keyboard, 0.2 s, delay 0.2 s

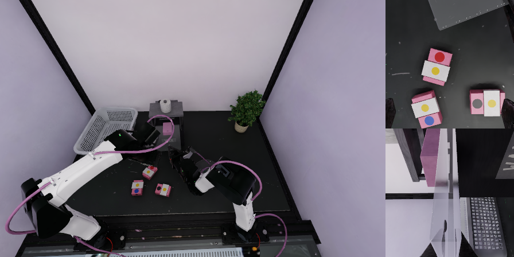R -97 698 468, -54 -1 84, 0 100 1, 8. L -180 647 381, 4 93 36, 97 6 -25, 80. Camera 847, 2 76 65, 100 -2 0

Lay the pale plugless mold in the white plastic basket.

R> w1 x8 L> d12 r7 w18 i2 q3 l1
